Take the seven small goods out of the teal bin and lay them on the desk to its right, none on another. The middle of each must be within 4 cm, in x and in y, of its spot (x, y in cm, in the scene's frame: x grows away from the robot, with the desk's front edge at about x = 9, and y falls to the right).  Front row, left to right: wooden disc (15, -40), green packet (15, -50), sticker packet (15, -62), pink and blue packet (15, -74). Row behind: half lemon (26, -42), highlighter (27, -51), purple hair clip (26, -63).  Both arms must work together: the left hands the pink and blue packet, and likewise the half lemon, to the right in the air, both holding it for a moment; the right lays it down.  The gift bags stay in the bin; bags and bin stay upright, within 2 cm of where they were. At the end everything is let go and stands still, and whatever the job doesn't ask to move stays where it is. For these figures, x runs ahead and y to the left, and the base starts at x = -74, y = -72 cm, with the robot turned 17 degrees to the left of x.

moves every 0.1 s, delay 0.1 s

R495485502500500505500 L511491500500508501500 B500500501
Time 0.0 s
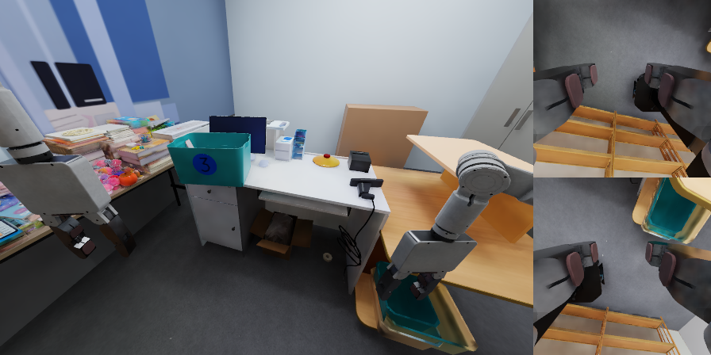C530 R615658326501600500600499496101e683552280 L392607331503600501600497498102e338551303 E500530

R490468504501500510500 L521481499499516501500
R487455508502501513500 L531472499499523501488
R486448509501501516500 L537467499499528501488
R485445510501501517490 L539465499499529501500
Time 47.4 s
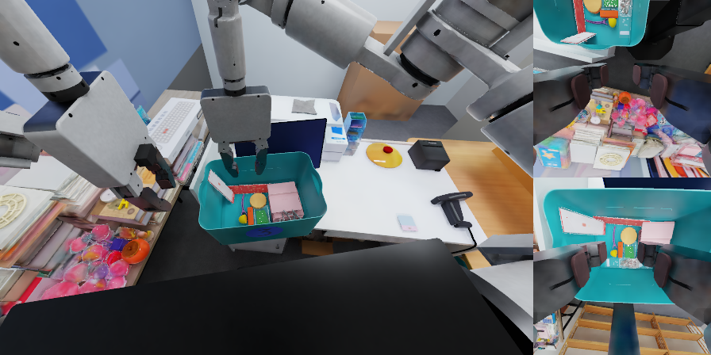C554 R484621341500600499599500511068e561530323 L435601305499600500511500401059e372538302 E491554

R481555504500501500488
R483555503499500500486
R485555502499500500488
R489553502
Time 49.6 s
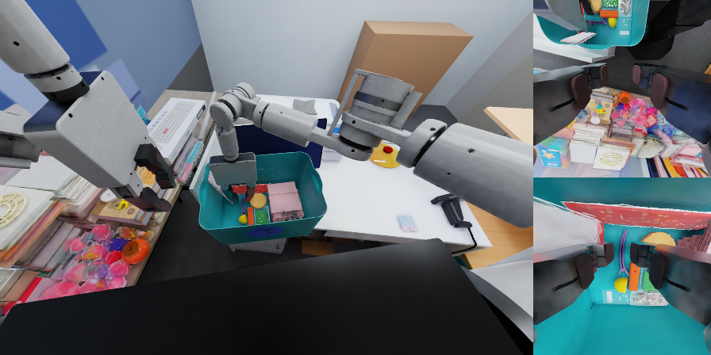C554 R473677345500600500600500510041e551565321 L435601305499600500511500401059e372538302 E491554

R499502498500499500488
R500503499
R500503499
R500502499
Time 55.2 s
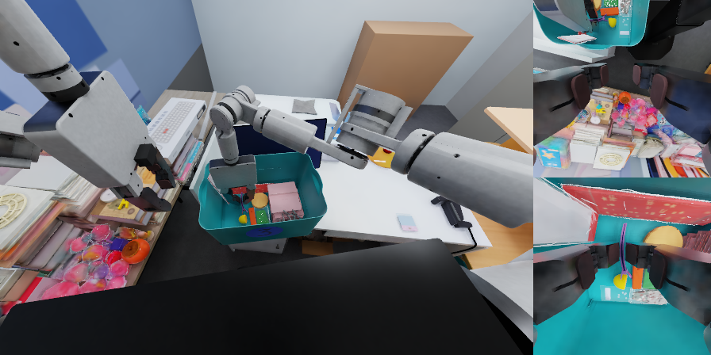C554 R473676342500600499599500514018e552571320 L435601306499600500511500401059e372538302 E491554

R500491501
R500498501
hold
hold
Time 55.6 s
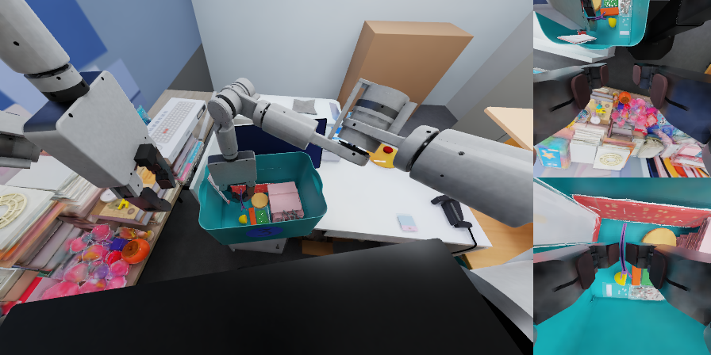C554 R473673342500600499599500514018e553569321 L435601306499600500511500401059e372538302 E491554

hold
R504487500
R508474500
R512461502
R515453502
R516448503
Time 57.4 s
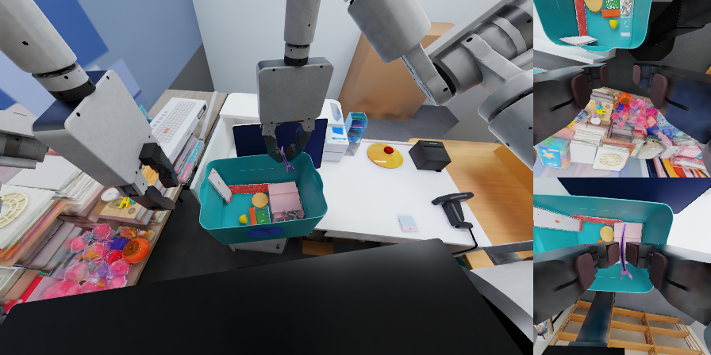C554 R519606345500600499599501514018e588538335 L438601307499600501512501401059e375538303 E491554

R559501510 L541511518500496500500
R558501509 L546513519499496500500
R557501508 L549515520499496500500
R558502509 L546522519500495500500
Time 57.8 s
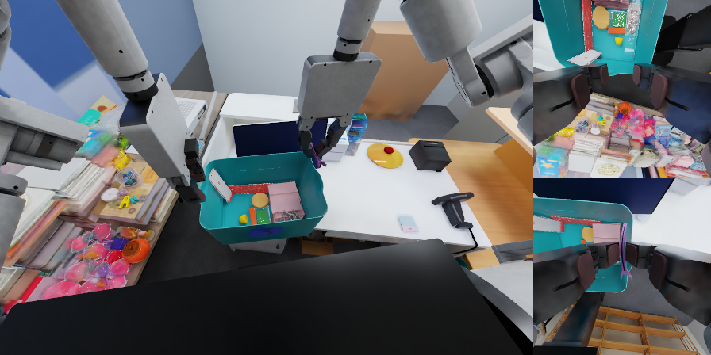C554 R547605350500600499599500514018e613541336 L459607317500600500520500402059e391539306 E491554

R558502509 L543529517500495500500
R558504508e554501487 L533536512499497500500
R558507507e553501483 L524541508e514513502
R558513506 L514545504e504516502
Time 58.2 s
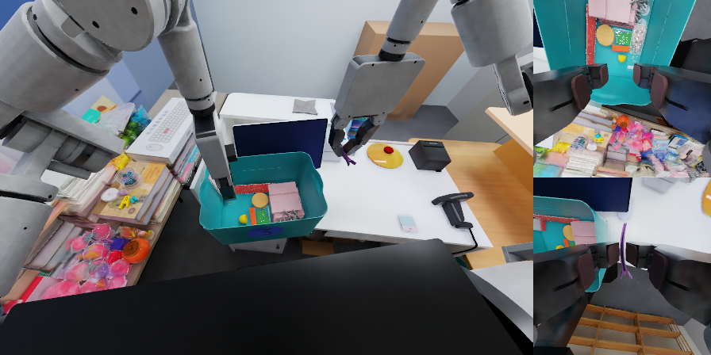C554 R569607352500600499599500514018e633543332 L474619322500600500524500403059e401544308 E491554

R556519504500502500500 L506547503
R552526502500505500500 L502548500
R549532500500507500500 L500549497
R545538498500506499500 L499549497
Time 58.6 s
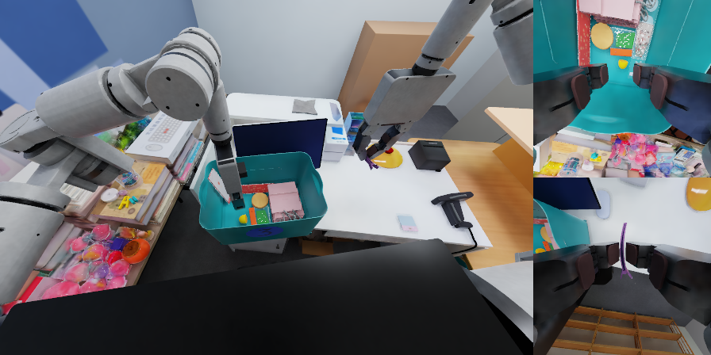C554 R591616354499600500600501509018e653548323 L477640324500600500524500403059e401553308 E491554

R542543496500506499500 L499548498e494522499
R539545495500506500500 L500548498e495520499
R538546495499507500500 L499547499
R538546494499507500500 L499539497
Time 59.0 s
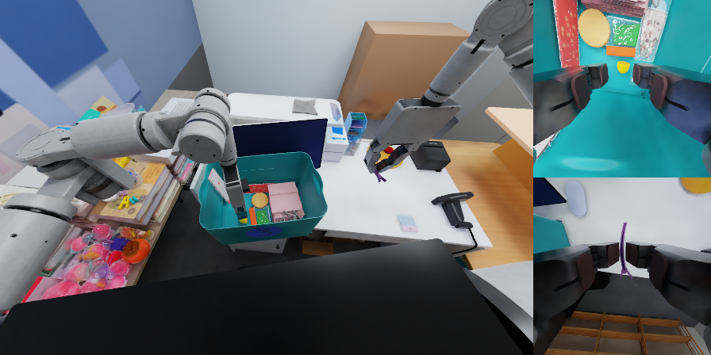C554 R610637353499600500600501499018e671556307 L477663324500600500524500403059e398564308 E491554

R538545493499506500500e528502463 L499531497
R537546493499506499500e524499465 L500517498
R536548494500507499500 L500504498
R527548495500505500500
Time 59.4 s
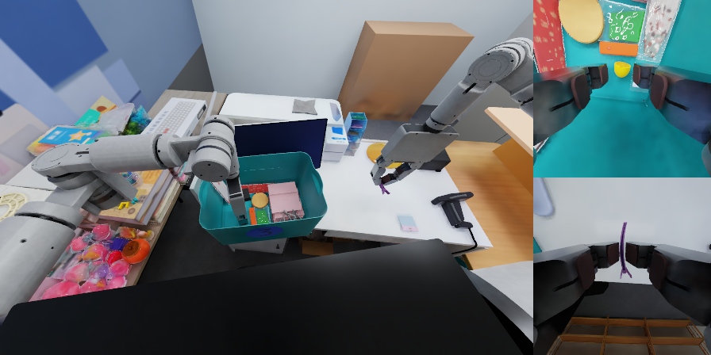C554 R623654352499600500600501491018e680558295 L476672323500600499524499403059e397570307 E491554

R521547495
R511542496
R503539497
R500529498
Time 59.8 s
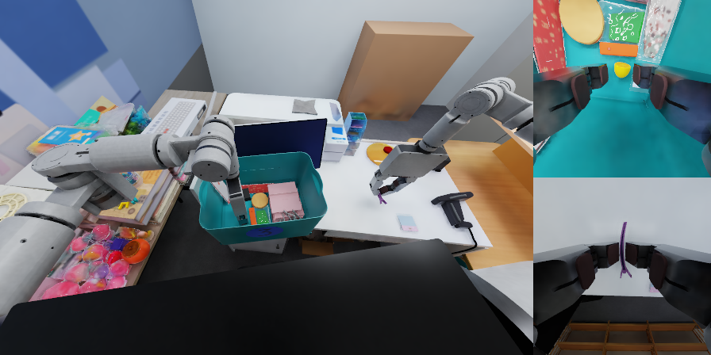C554 R630673351500600501599501488018e684560288 L477672323500600499524499403059e397570307 E491554

R501520497
R500516499 Le501494501
R500515500 Le501493501
R500508499500500500508
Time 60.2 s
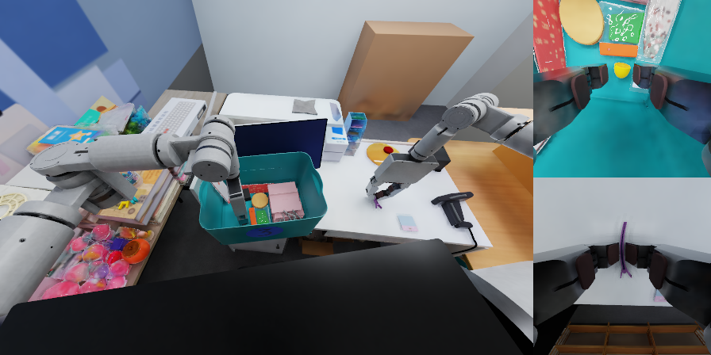C554 R630682350500600500599501488018e684562288 L477672323500600499524499403059e397570307 E491554

R500501499500500500508
R500499500500500500509
R500498500500500500509
hold
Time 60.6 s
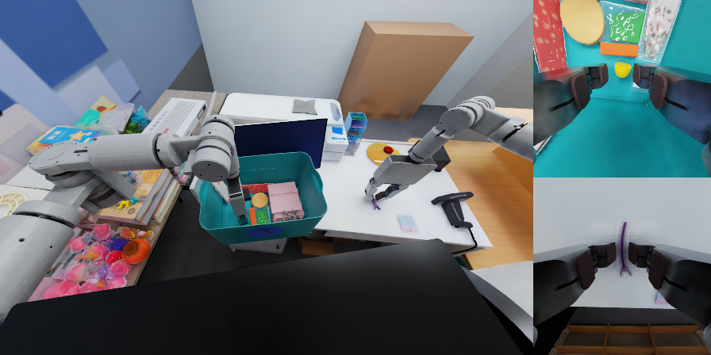C554 R630684350500600500599500488031e684563288 L477671323500600499524499403059e397569308 E491554

hold
hold
hold
hold
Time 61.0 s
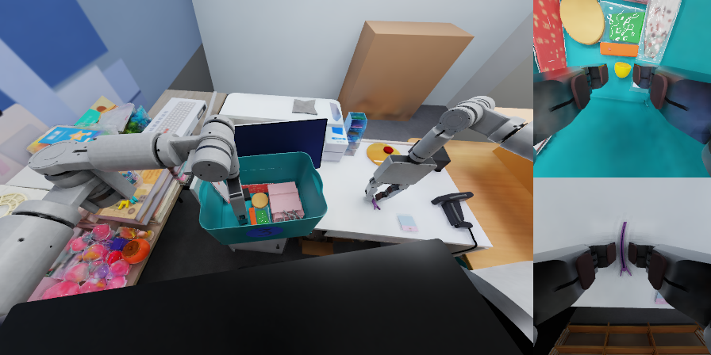C554 R630684350500600500599500488032e684563288 L477671323500600499524499403059e397569308 E491554

hold
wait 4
L500495499500502501500
L500490498501505501500
L501498498501510500500
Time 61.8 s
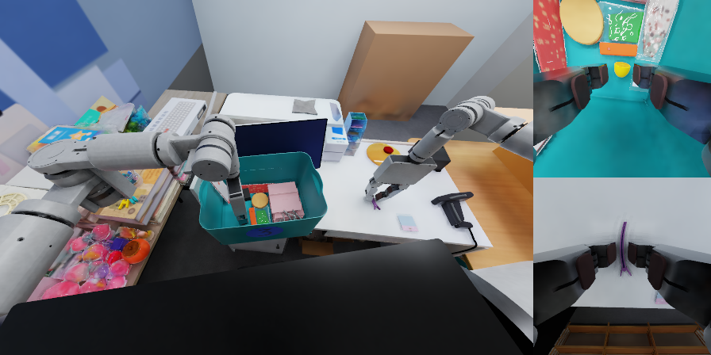C554 R630684350500600500599500488032e684563288 L477670323500600500522500402059e398568308 E491554

L500508498500514500500
L499506498500507500500
hold
hold
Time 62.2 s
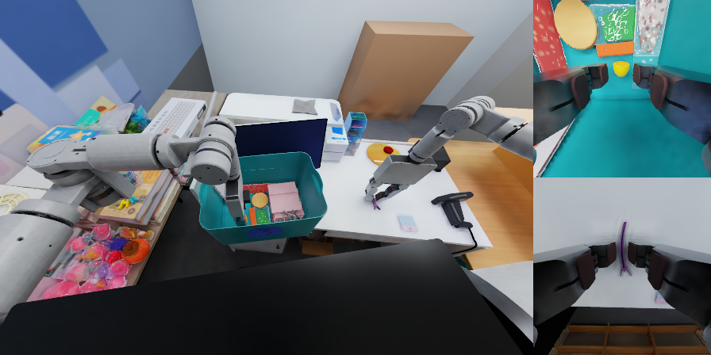C554 R630684350500600500599500488032e684563288 L476671322499600500509500400059e398568308 E491554

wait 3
R500490500 L501509500500501500500
R500480500 L501517500
R498468502 L500518499
R497458502 L500517499
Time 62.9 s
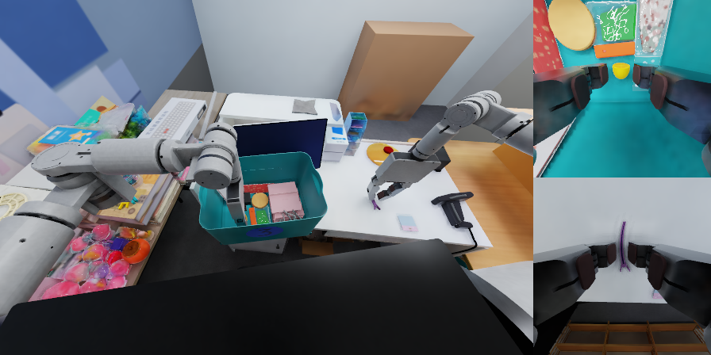C554 R630678350500600499599500488032e684561289 L477675322499600501508501400059e398570307 E491554

R492451504 L500517499
R487447505 L500516499
R483445506 L500509499499501500495
R481445506 L500502499499501500495
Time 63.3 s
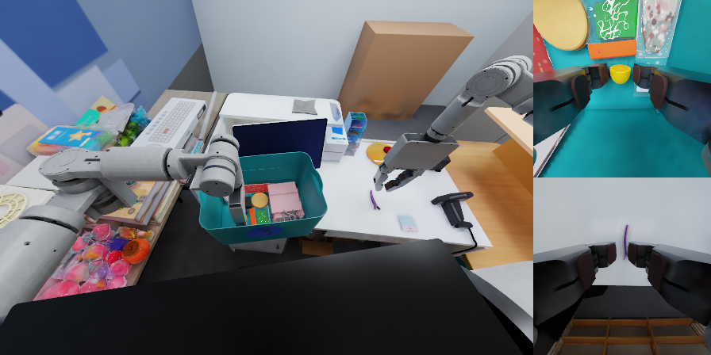C554 R626654350500600499599500488032e681557293 L477682322499600500507500400052e398574307 E491554

R480445506 L500500500500500500488
R480445505 L500500500500500500488
R479445505e481479524 L500500500500500500507
R477446505e478476525
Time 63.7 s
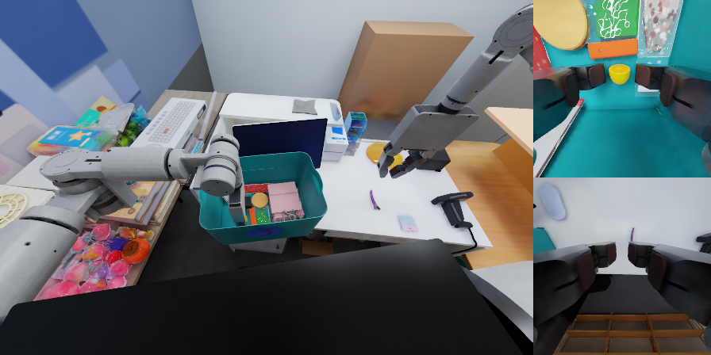C554 R619633351500600499599500489032e675553302 L477682322499600500508500400038e398574307 E491554

R476448503
R475450502500499502500 L500500500500500500505
R477460502500498514509 L500497500
R480469501500497526509 L500495500
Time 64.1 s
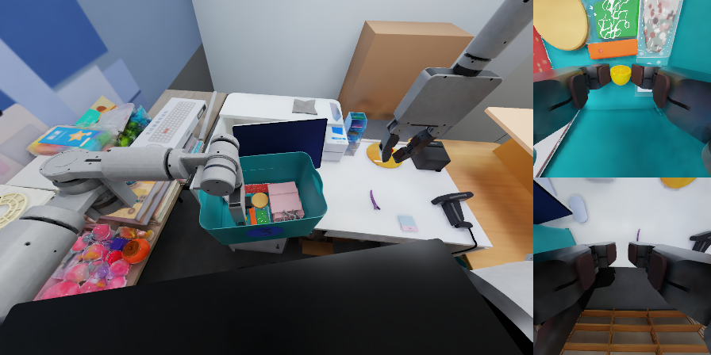C554 R608611352495600499599505490036e669545309 L477682322500600500508500400038e398574307 E491554

R485473500500497528500 L500490501
R487476498499498528500 L500485501e500486503
R486478498499498528508 L500475501e501480503
R486479498499498528508 L500467501
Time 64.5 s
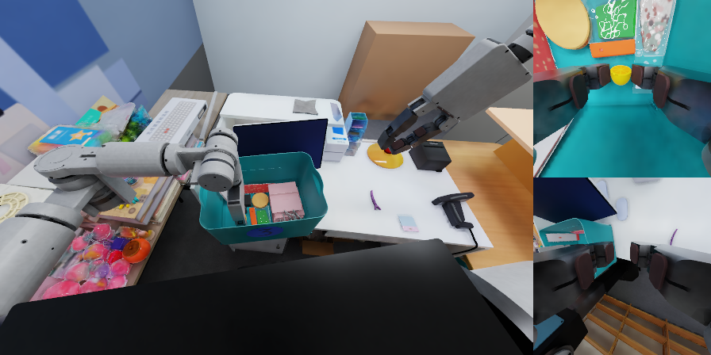C554 R599597351449586497586551497046e681550294 L477675322500600499508499400038e398570307 E491554

R485481497499498528500 L501470501
R485484497498497527500 L501474502
R484485497498497527511 L500486501
R482483497498497528511 L500496501
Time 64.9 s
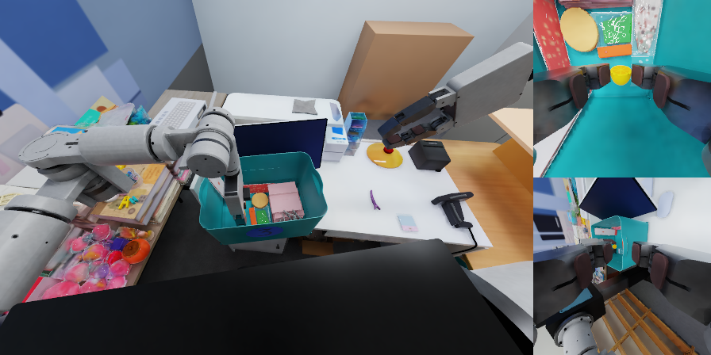C554 R590587351417556493556583501056e686555284 L477665322500600500508500400038e398564308 E491554

R484485496498497527500
R483486497498497527500
R485489497497497523500
R486492498497498519500
